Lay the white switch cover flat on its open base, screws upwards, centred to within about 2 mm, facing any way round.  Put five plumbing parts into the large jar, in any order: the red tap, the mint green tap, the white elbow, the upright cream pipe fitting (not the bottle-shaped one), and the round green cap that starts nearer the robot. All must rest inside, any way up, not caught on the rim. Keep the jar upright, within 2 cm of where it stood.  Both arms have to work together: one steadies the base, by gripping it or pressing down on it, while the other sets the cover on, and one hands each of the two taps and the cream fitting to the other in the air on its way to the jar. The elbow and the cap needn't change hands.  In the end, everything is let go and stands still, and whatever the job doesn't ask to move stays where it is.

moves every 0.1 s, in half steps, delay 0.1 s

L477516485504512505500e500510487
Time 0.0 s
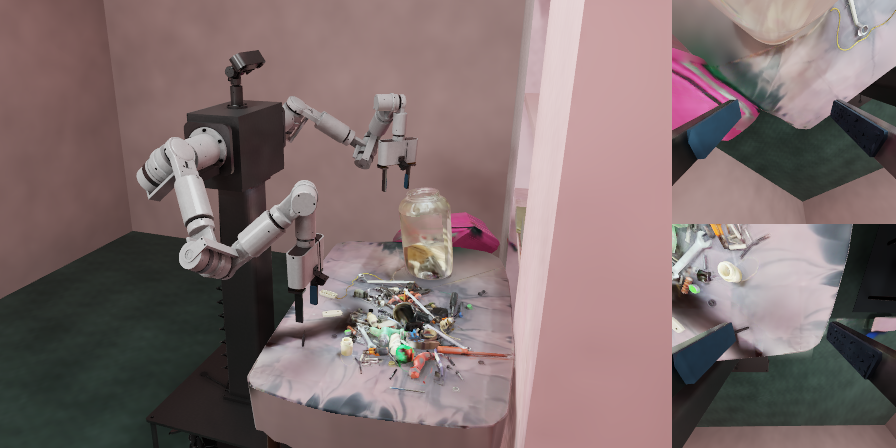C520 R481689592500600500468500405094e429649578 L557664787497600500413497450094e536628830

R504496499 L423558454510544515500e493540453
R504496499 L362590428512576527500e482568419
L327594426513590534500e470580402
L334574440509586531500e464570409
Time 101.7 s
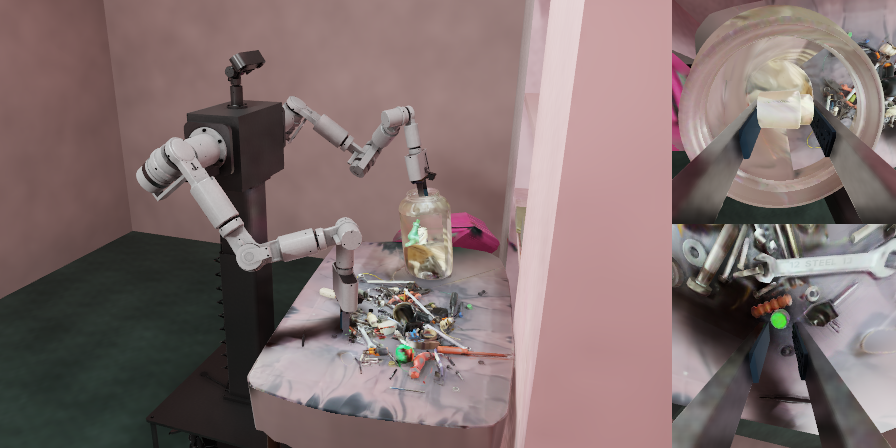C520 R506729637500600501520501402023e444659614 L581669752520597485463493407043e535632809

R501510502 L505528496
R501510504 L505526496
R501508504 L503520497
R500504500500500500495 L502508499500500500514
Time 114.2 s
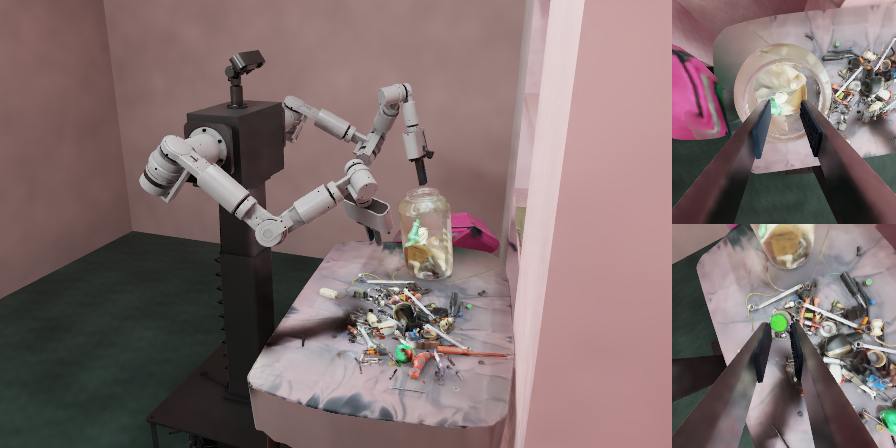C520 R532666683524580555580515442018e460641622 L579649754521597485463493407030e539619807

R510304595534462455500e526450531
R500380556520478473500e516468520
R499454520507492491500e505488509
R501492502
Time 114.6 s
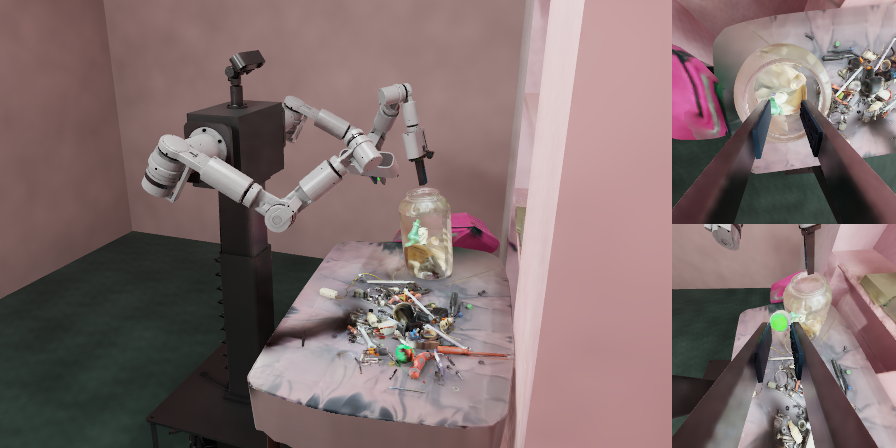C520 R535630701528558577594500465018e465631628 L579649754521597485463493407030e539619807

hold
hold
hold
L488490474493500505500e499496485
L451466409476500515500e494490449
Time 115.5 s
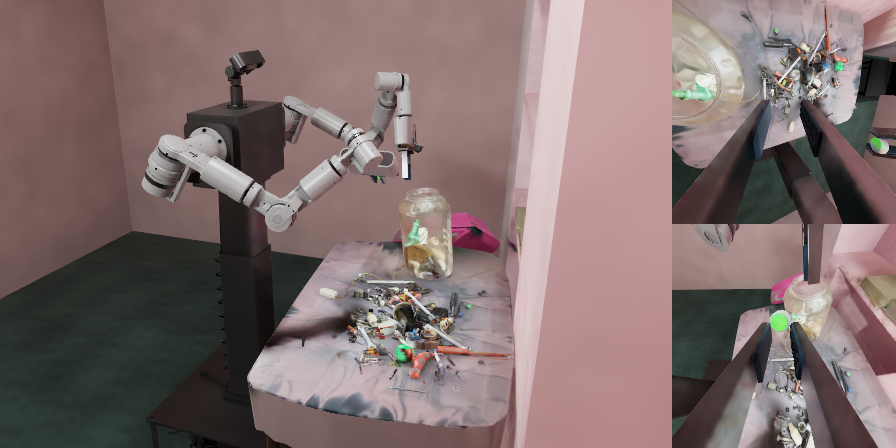C520 R535630701528558577594500465018e465631628 L555633721497590456468458415030e535616789

L400434420482512526500e473482440
L459474471493506509500e489492476
L494494496
L501500502
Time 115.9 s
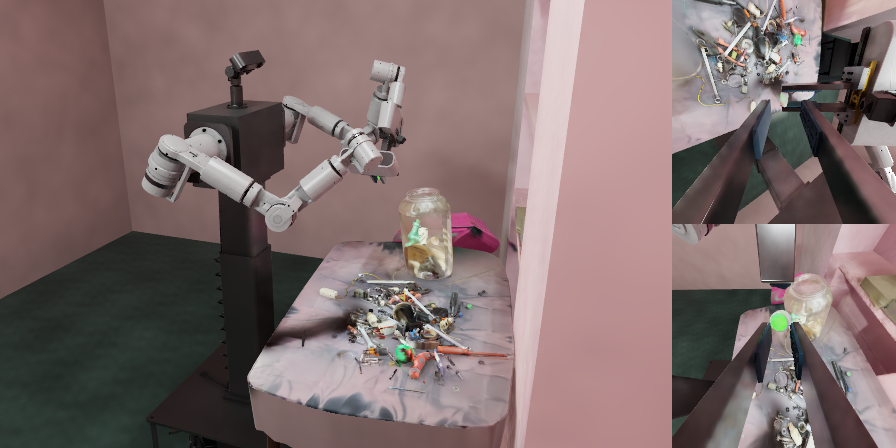C520 R535630701528558577594500465018e465631628 L537621706479582446471442424030e530612776

hold
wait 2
R502490506
R504480509
R504478511
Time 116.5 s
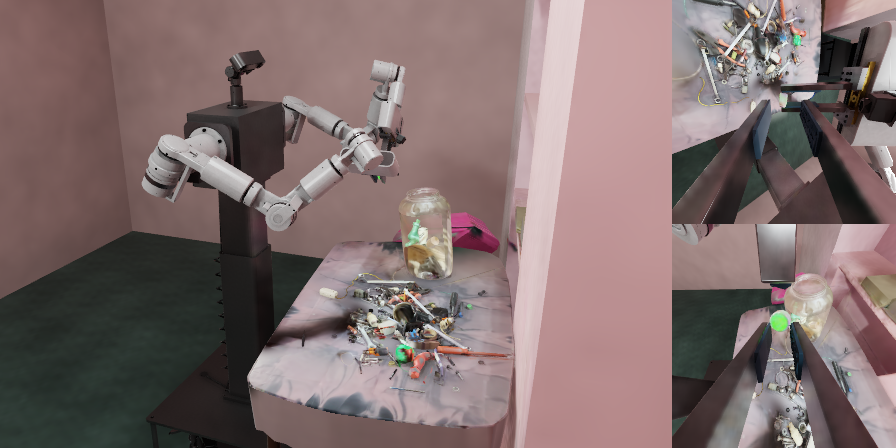C520 R535629702528558577594501466018e466630628 L538621706480582446471442424030e530612776

R502486506
R501496502e501496491
Re498500490
hold
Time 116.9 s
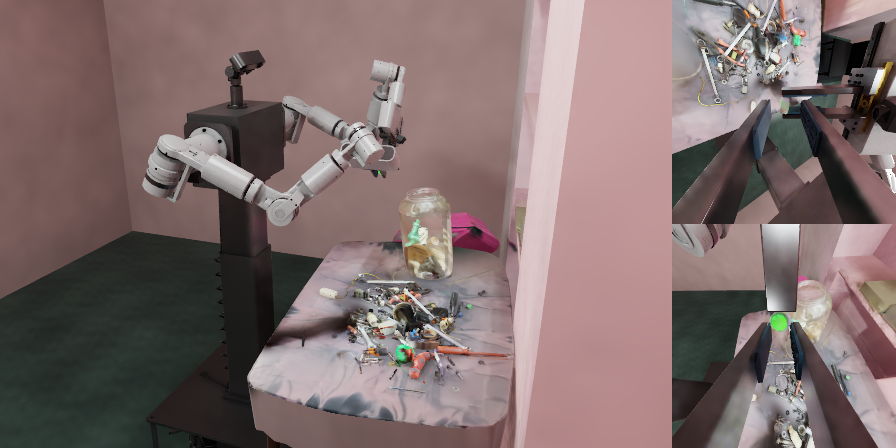C520 R536626703528557577594500466018e467627629 L538621706480582446471442424030e530612776

hold
hold
R503490503
R508480505
R506486504
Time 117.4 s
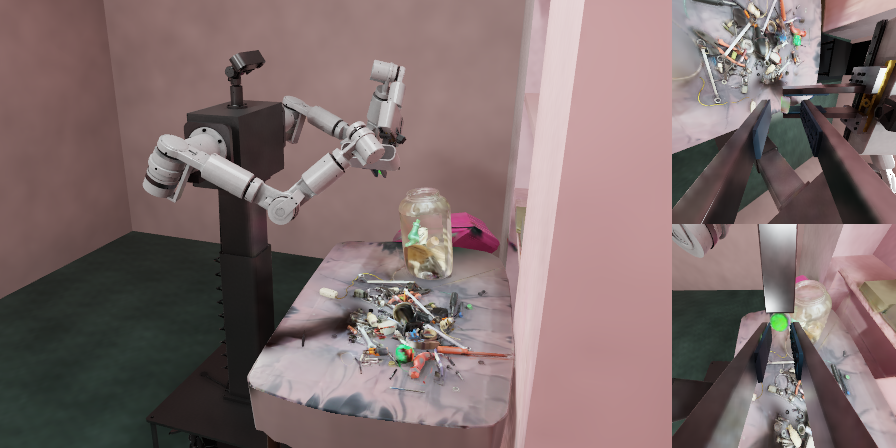C520 R536626703527558577594501466018e467626629 L538621706480582446471442424030e530612776

R501496502
hold
hold
L499500498500500500495
L499500498500500500495
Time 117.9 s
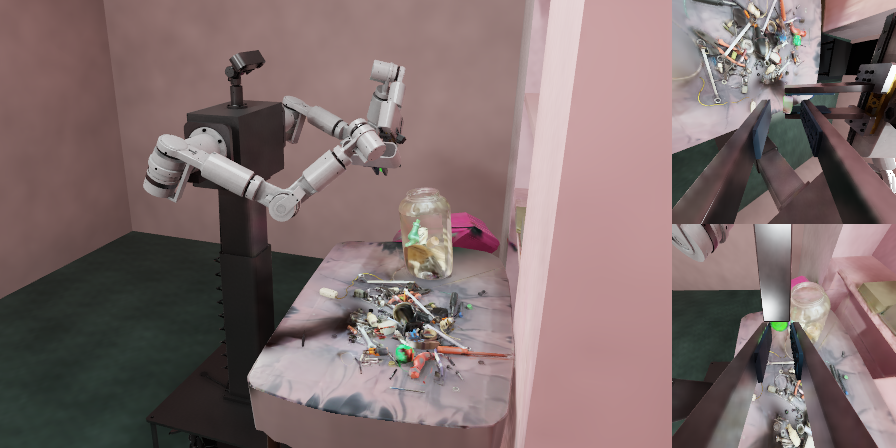C520 R537624703528558577594500466018e468625629 L538621706480582446471442424029e530612776

L500500500500500500490
L500500500500500500490
L500500500500500500490
L500500500500500500491
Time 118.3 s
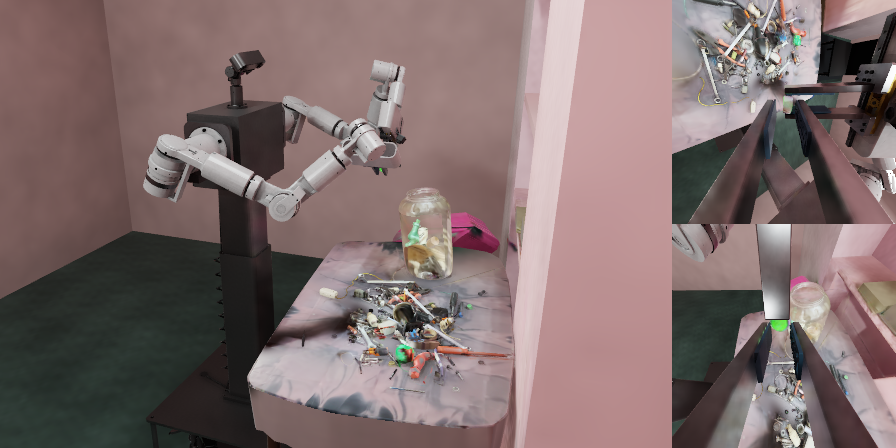C520 R537624703528558577594500466018e468625629 L538621706480582446471442424017e530612776

L500500500500500500493
L500500500500500500494
L500500500500500500495
L500500500500500500495
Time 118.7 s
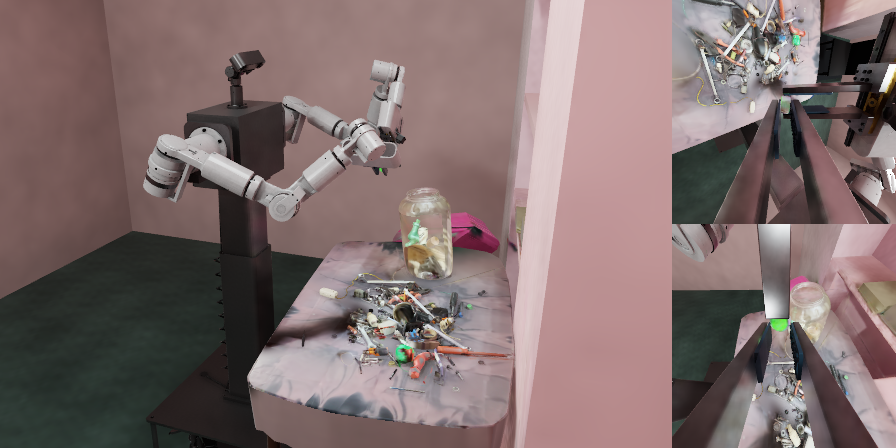C520 R537624704528558577594500466018e468625629 L537621706479581446470442424009e530612776

L500500500500500500495
L500500500500500500495
L500500500500500500505
hold
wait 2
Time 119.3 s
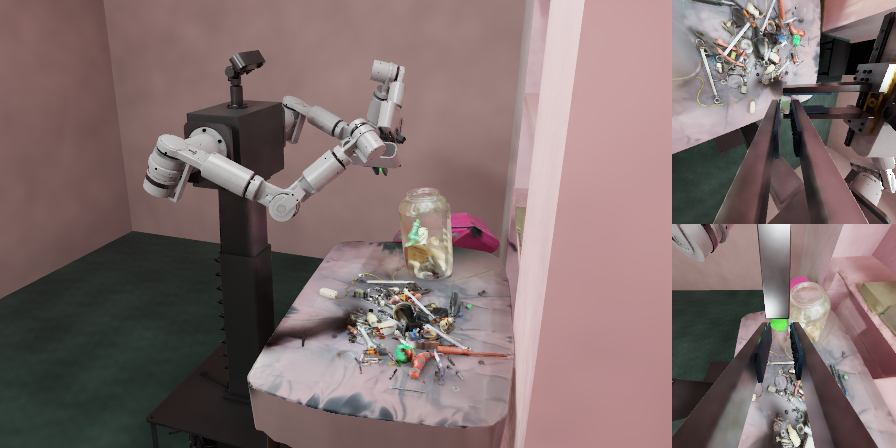C520 R537624704528558577594500466018e468625629 L537621706479581446470442424009e530612776

R500500500500502500519
R500500500500502500519
R500500500500500500511
hold
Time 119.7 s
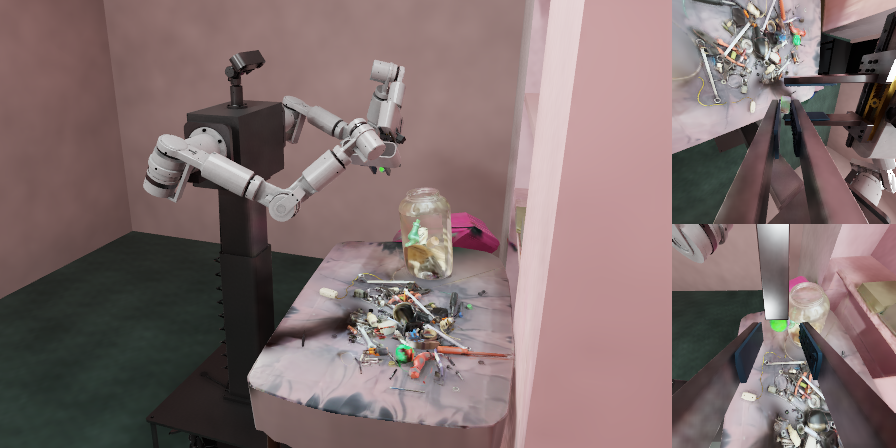C520 R537624703528558577594500465036e468625629 L537621706479581446470442424009e531612777

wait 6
L529520521505496492500e508504516
L601564582519492471500e526516559
L665606656539488456500e541524604
L678616707552488451500e540526628
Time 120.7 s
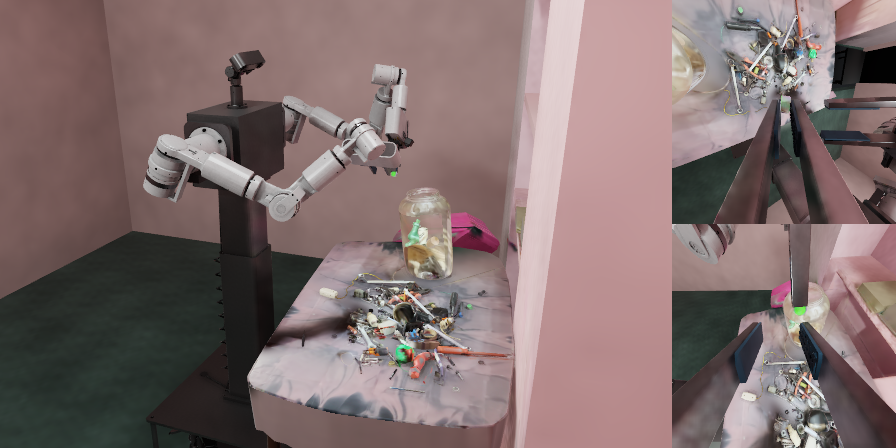C520 R537624703528558577594500465037e468625629 L552630718494589454466455418009e534614785

L650594713553492459500e529522624
L588554649538496475500e514512582
L532520563515496490500e504504533
L506504511
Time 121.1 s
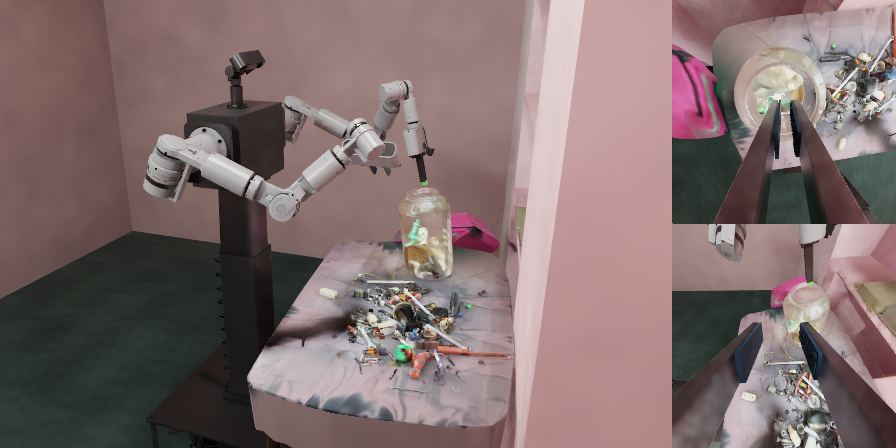C520 R537624703528558577594500465037e468625629 L579646754520597484464493407009e539618806

hold
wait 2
R506510493499504503500e499504498
R525538469498518511500e495514491
R546574440495534521500e490528485
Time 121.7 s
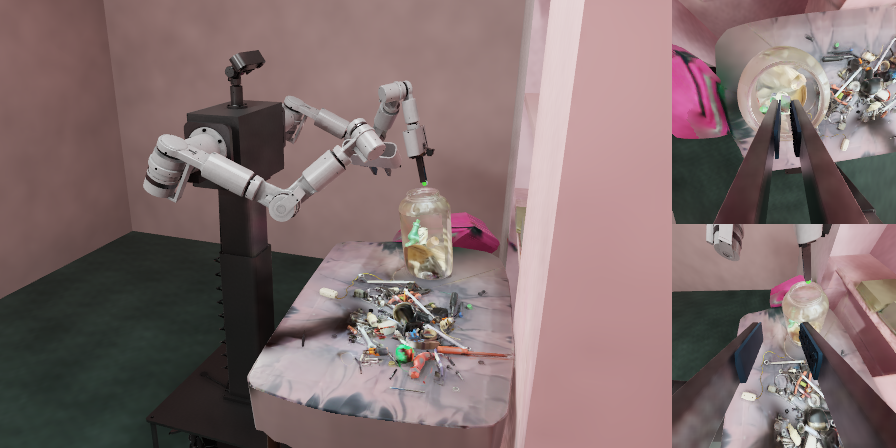C520 R538626702529559575593502462037e467626628 L579647755521597485463493407009e539618806

R558610410493548526500e484542480
R562638381490560531500e476554475
R555660356490568536500e472556472
R539676331487576535500e465562468
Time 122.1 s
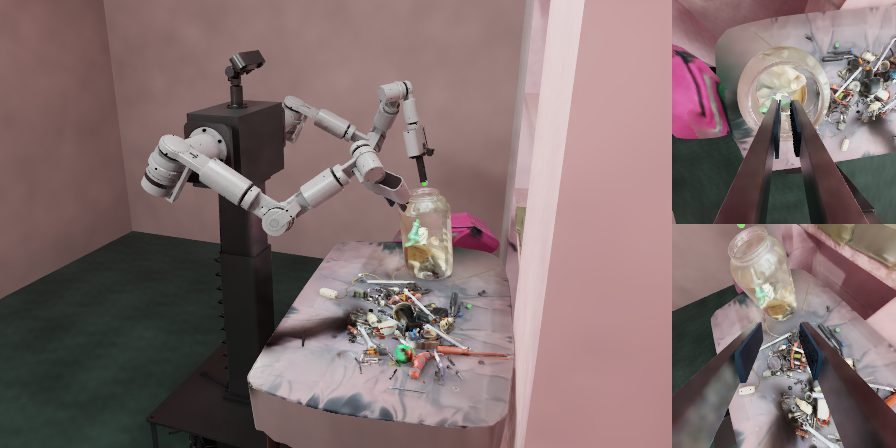C520 R551651681542571557568517429037e463635624 L579647755521597485463493407009e539618806

R518682316484578532500e458564469
R497676311483576528500e457560471
R477666308480572527500e456556474
R462642320480566520500e457548478
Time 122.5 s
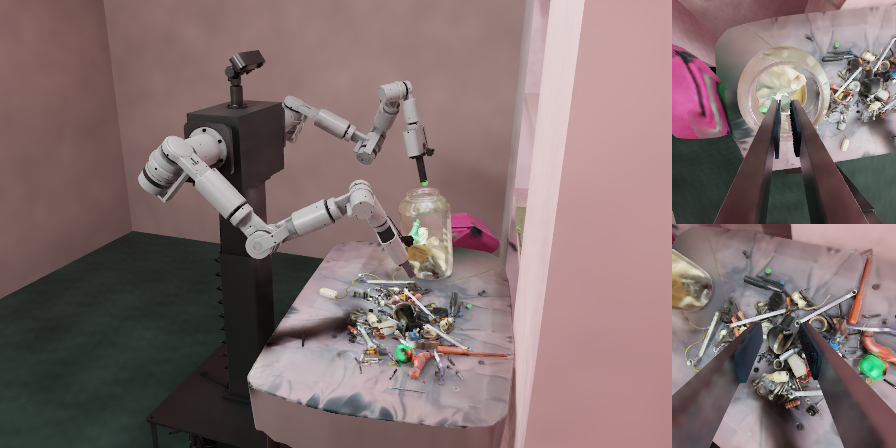C520 R554689641547586521511517402037e455648618 L579647755521597485463493407009e539618806

R451618341482558513500e456546478
R448594368482546509500e459538483
R458564400485532506500e472526487
R474534441491518504500e485514493
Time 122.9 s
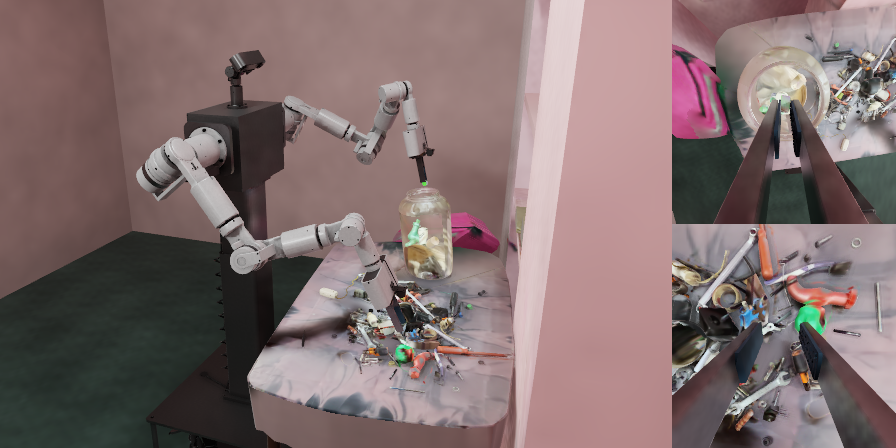C520 R545712609541591491471503404037e446657614 L579647755521597485463493407009e539618806

R490514480496506501500e495504498
hold
hold
hold
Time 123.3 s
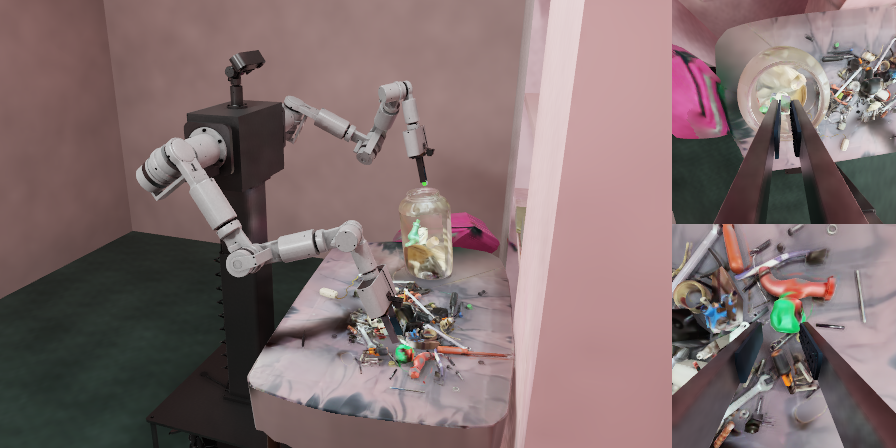C520 R542716604539591486465500406037e444658613 L579647755521597485463493407009e539618806

hold
R501502497500500500515 L502512499
R504504494500500500515 L502524499
R504506494500500500506 L502528499
R504508494 L504528499
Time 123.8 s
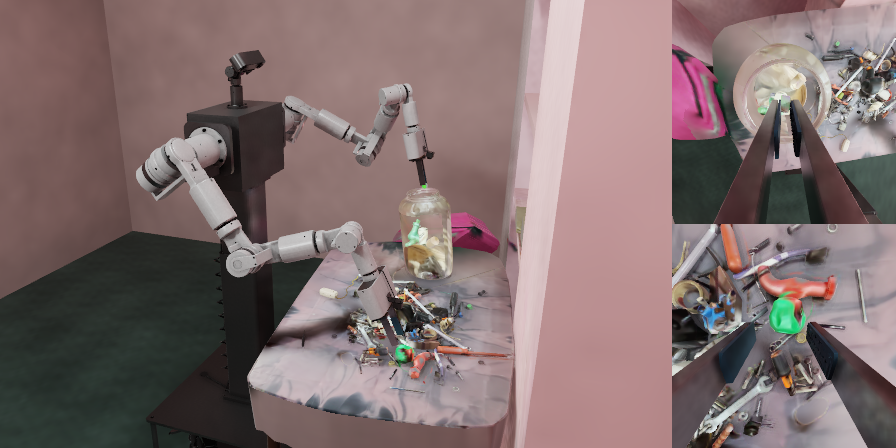C520 R543716603539591486465500406051e444658613 L579650754520597485463493407009e539620807

R504506494 L501526497
R502504495 L501524497
R503504497500498500500 L502522499
R501504497 L501512502
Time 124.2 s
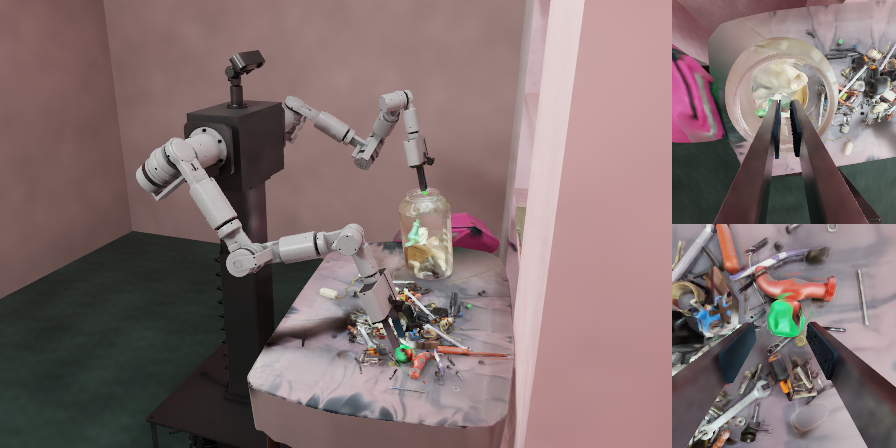C520 R543718602539591486465500406051e445658613 L579655754520597485463493407009e538624807

R501502497500500500516 L500512500
R503504497500500500516 L501514497
R503504497500498500507 L501516497
R501502497 L502514499
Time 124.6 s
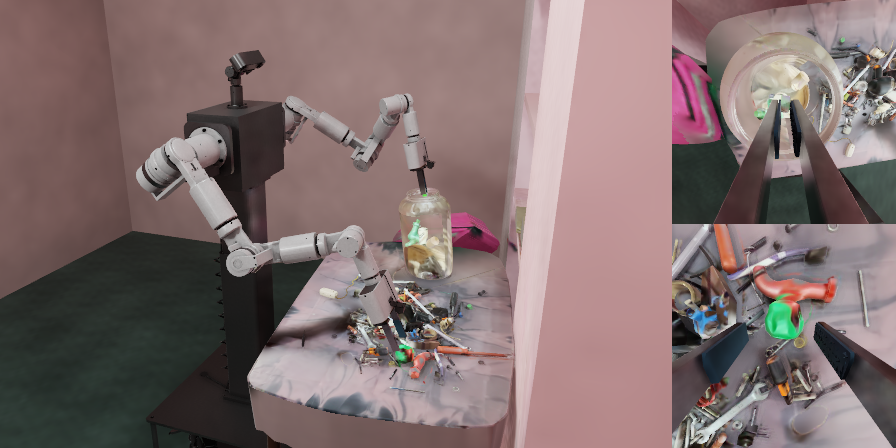C520 R544719602539591486466500406067e445658612 L580658753520597485463493407009e538625808

R502502499 L502512499
R502504499 L500512500
R501502497 L500510500
R501502497 L502510499
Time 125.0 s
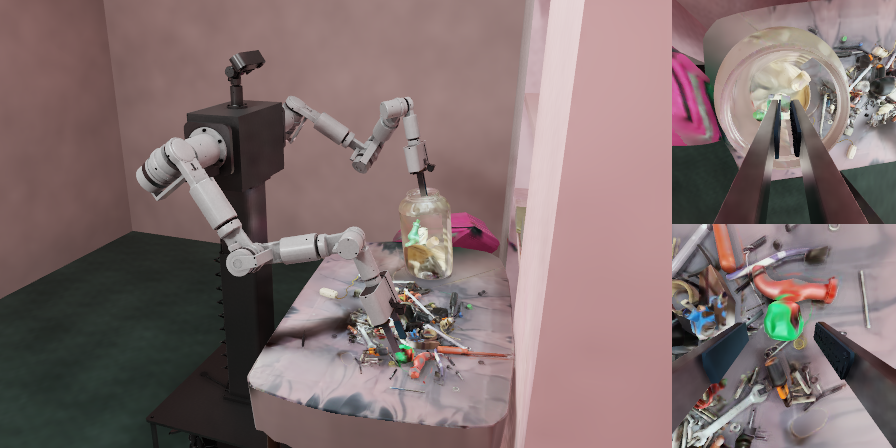C520 R544719601539591486466500406067e445657612 L580661753520597485463493407009e537627808

L502508499
R502502499 L500508500
L500508500
R501500497 L500506500
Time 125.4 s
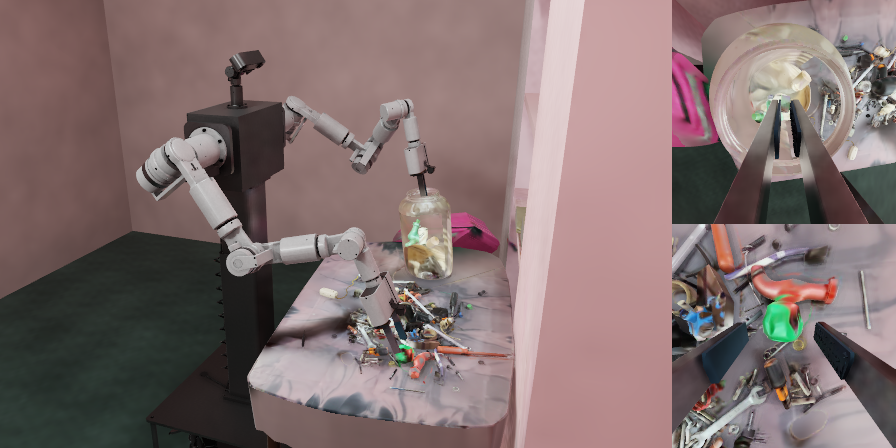C520 R544720601539591486466500406067e445657612 L580662753520597485463493407009e537628808

R501500497 L500506500
R502502499 L500506500
L499504498
L499504498
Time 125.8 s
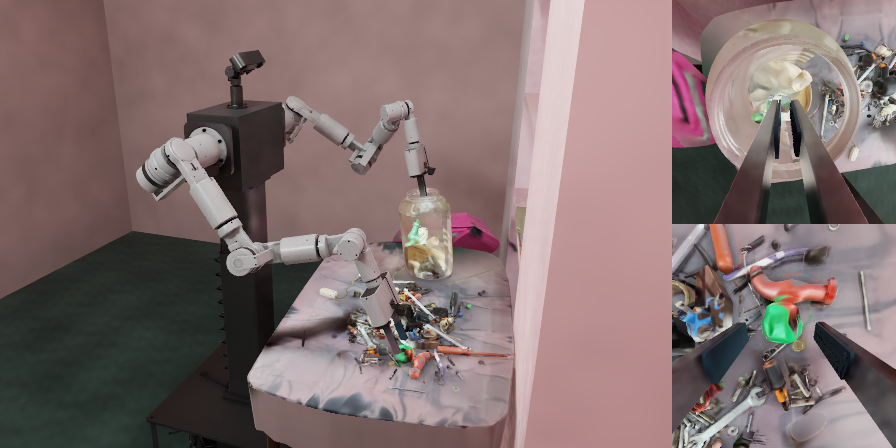C520 R545720601539591486466500406067e445657612 L580663753520597485463493407009e536629809

R500502500 L500506500
R501502497 L500506500
L500504500
L502504499
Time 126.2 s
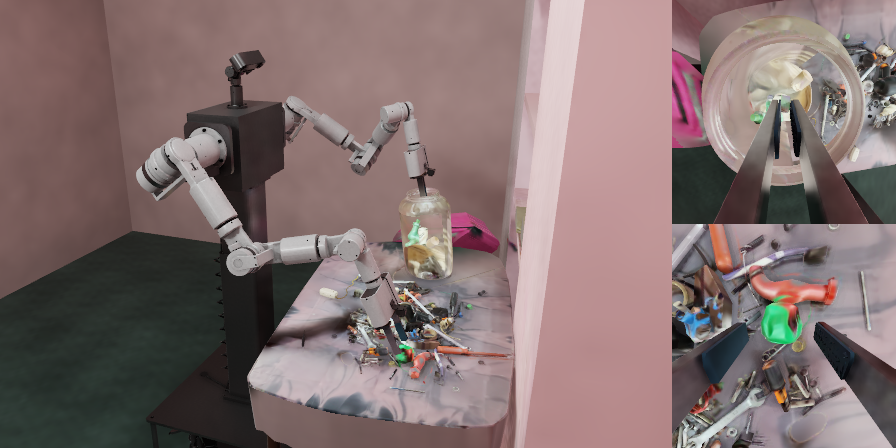C520 R545720601539591486466500406067e445657612 L580664753520597485463493407009e536630809

L502506499e495508491
R502502499 L500506500e495510491
L497504499
hold
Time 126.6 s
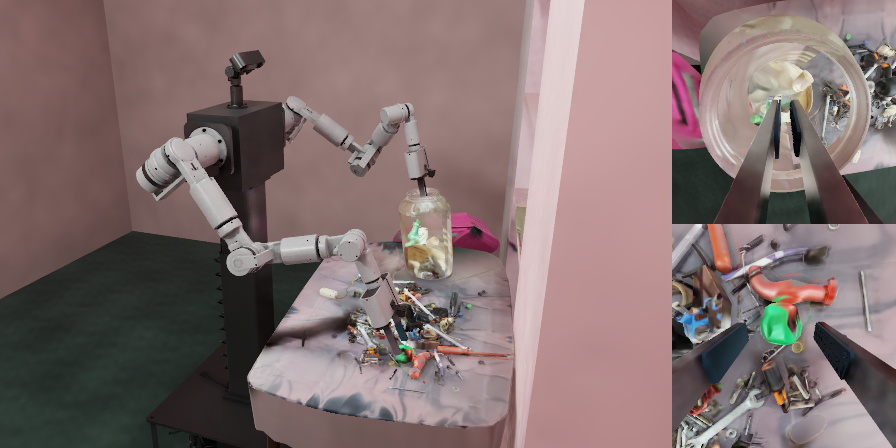C520 R545720600539591486466500406067e445657612 L581666753521597485463493407009e536631808

hold
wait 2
R504510499 L502512499500500500490
R508520499 L504524499
R510522498500498500500 L502528499
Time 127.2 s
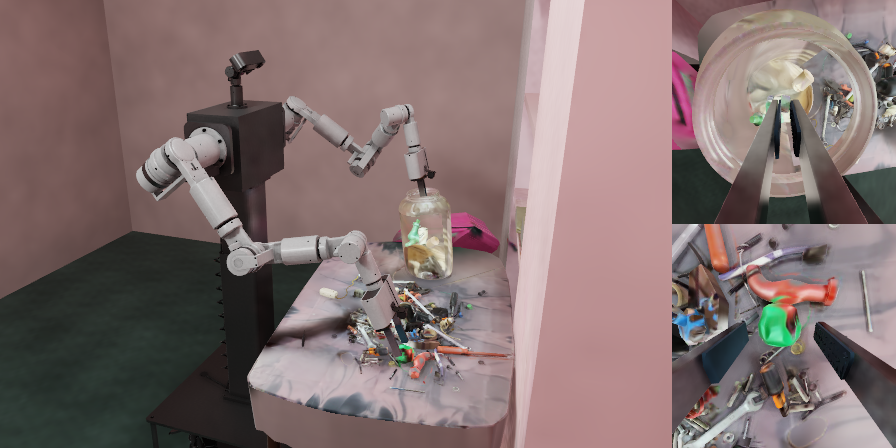C520 R545722600539591486466500406067e446657612 L581667752521597485463493407008e535632808

R510522498 L501528497
R510522498 L503528497
R510520498500498500500 L504528499
R506514500 L502520499
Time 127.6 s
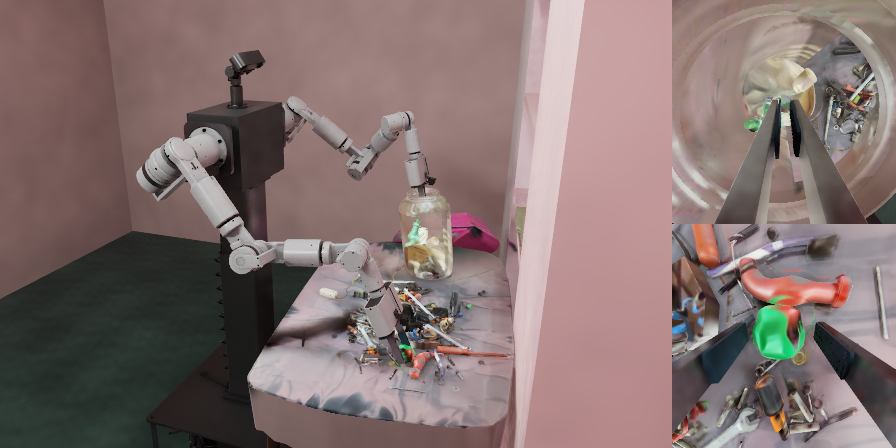C520 R547727599539591486467500405067e447656613 L581673752521597484463493407008e534635809

R503506501500500500493 L500508500501500502516
R502500499500500500493 L500502500500502500516
R500500500500500500487 L500500500500502500509
R500500500500500500487
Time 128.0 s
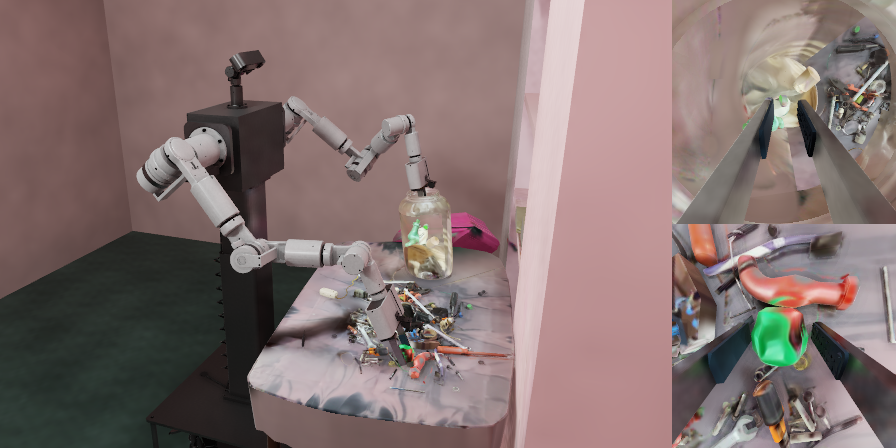C520 R548728599539591486468500405059e448655613 L582675752520597485463493407023e534636809

R500500500500500500487
R500500500500500500487
R500500500500500500487
R500500500500500500493
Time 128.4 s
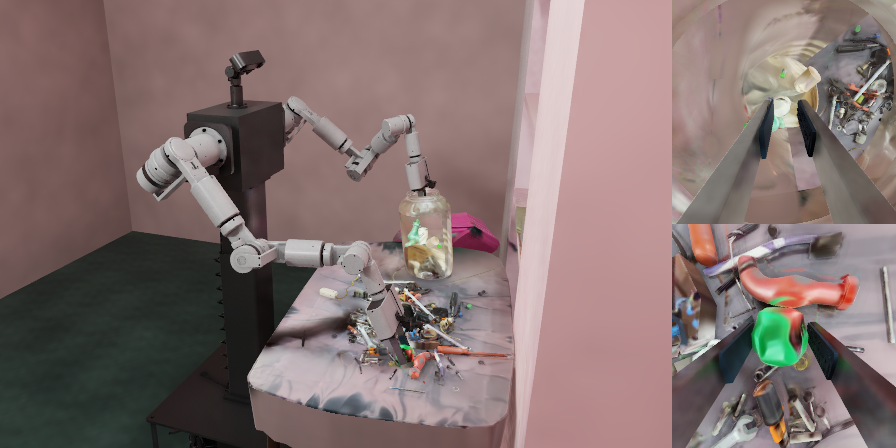C520 R548728599539591486468500405052e448655613 L582675752520597485463493407023e534636809

R500500500500500500493
R500494500500500500493 L498488501
R499488498 L496476501
R499486498 L496472501
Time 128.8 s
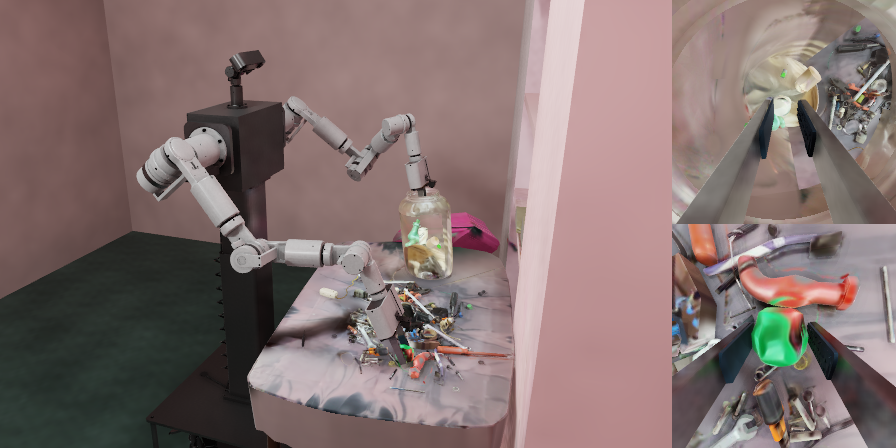C520 R548728599539591487468500405052e448655613 L581674753520597485463494407023e534635809

R500486500 L498472501
R500486500 L498472501
R499484498 L496472500
R500490500 L497480499
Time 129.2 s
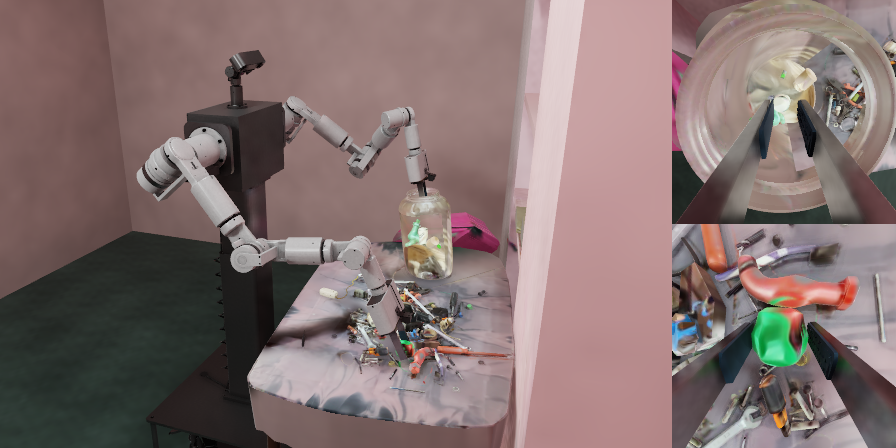C520 R548724600539591487468500405052e448655613 L581668753520597485463494407023e535632808

R500490500 L499480503
R500486500 L497474503
R500484500 L497472503
R500484500 L496472501
